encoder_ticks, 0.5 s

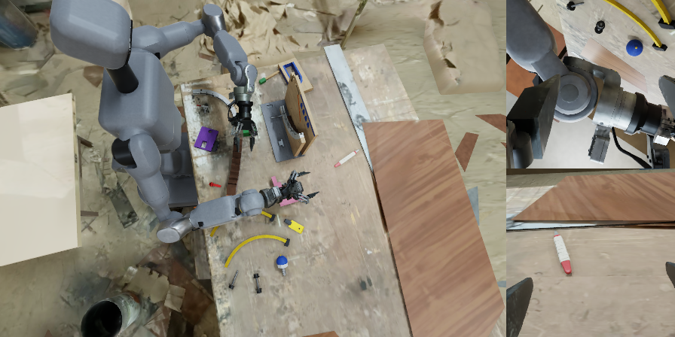R joints -49 44 31 101 45 -35 -8, 659 -334 154, 92 26 -29, 28 -96 1, 88. L joints -13 -56 45 -109 71 -42 -4, 376 -185 214, -7 -91 -40, 81 18 -55, 66. Camera 379 -507 1088, 3 26 -96, 100 -8 1
1486,2545,2402,3195,2559,1654,1954,88,1899,1416,2565,813,2852,1570,2007,66

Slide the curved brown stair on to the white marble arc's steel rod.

1486,2545,2402,3195,2559,1654,1954,88,1773,1351,2713,810,2981,1592,1940,65
